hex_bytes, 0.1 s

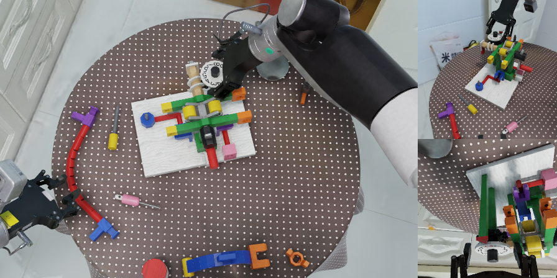R 17 926 436, -50 86 6, -11 1 -99, 65. L -237 933 228, 56 59 59, 71 2 -70, 27. Camera 1075, 0 95 32, 100 0 0

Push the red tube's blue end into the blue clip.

8008008008008008000D06DF8817EF8168B67EF9FE
